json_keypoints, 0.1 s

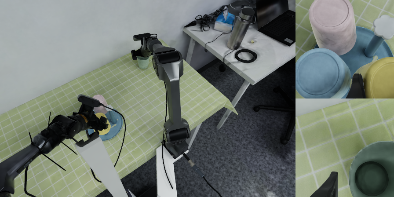R 490 -493 94, 51 -19 -84, -35 -94 1, 99. L 238 -81 161, 33 -52 -79, -85 -53 -1, 57. Camera -208 -3 878, 46 -34 -82, -59 -81 0
{"right": {"points": [429.1, -469.7, 194.8, 510.7, -436.9, 93.7, 469.4, -548.9, 94.5]}, "left": {"points": [198.6, -19.0, 256.1, 205.0, -101.7, 161.2, 270.7, -61.0, 161.6]}}

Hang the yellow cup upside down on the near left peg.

{"right": {"points": [431.7, -469.8, 191.2, 514.2, -436.1, 91.1, 472.8, -548.1, 90.5]}, "left": {"points": [201.0, -20.9, 246.0, 212.7, -100.6, 151.1, 268.8, -65.7, 151.7]}}
